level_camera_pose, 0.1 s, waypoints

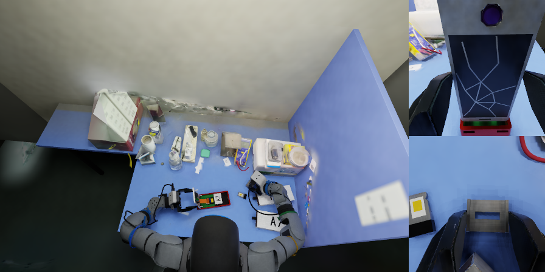R 250 1004 297, -47 79 39, 65 0 76, 37. L -30 923 210, 99 -1 14, 14 1 -99, 64. Camera 1026, 1 87 50, 100 -2 0
R562751324453579539565500576037 L492731302599499514514501401064

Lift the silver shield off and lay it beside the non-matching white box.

R563751324453579539564500576038 L492731302599500514514500401052
